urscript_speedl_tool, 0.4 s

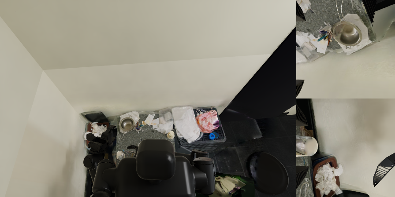R -158 1345 314, -90 43 11, 12 -1 99, 71. L -238 1216 452, 38 63 67, 11 -75 65, 94. Camera 1495, 1 85 52, 100 -1 0

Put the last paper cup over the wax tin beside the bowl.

speedl(in_tool([0.003, 0.002, -0.005, 0.00, 0.00, 0.00]), a=5) # right
rq_move(60) # right
speedl(in_tool([0.000, 0.000, 0.000, 0.00, 0.00, 0.00]), a=5) # left
rq_move(1) # left
